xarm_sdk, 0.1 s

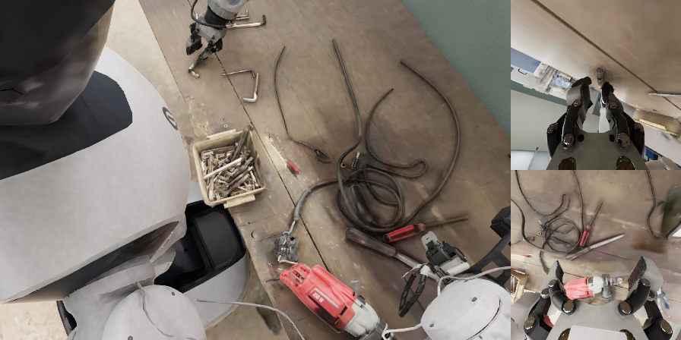R 460 -348 220, 55 14 -82, 26 -97 1, 120. L 258 375 26, -55 1 -83, 48 -82 -33, 18. Camera 145 -233 775, 14 30 -94, 91 -42 0
right.set_servo_cartesian([460.2, -347.8, 220.1, 179.3, -34.8, 15.6])
right.set_gripper_position(850)
left.set_servo_cartesian([257.9, 375.2, 26.2, -158.5, 26.3, 40.2])
left.set_gripper_position(130)

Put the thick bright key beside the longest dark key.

left.set_servo_cartesian([257.7, 372.6, 67.5, -158.8, 25.9, 39.6])
left.set_gripper_position(127)
